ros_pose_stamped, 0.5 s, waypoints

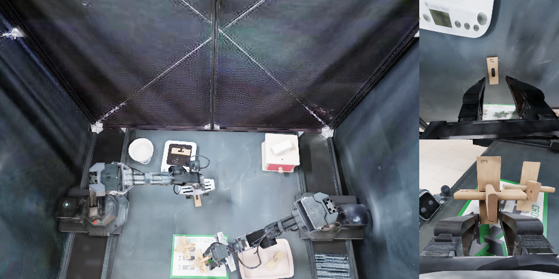R -186 15 43, -32 81 -50, 93 37 0, 27. L 78 61 42, 0 -1 -100, 16 -99 1, 49. Camera -222 7 1257, 43 0 -90, 2 -100 1
right_pose: {position: {x: -0.1860, y: 0.0151, z: 0.0430}, orientation: {x: -0.486, y: -0.715, z: -0.282, w: 0.415}}
right_gripper: {position: 0.0270}
left_pose: {position: {x: 0.0776, y: 0.0614, z: 0.0415}, orientation: {x: 0.997, y: 0.082, z: 0.000, w: 0.007}}
left_gripper: {position: 0.0491}

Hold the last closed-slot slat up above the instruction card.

right_pose: {position: {x: -0.1902, y: 0.0113, z: 0.0349}, orientation: {x: -0.493, y: -0.716, z: -0.276, w: 0.411}}
right_gripper: {position: 0.0000}
left_pose: {position: {x: 0.0791, y: 0.0647, z: 0.0350}, orientation: {x: 0.996, y: 0.087, z: -0.001, w: 0.005}}
left_gripper: {position: 0.0499}
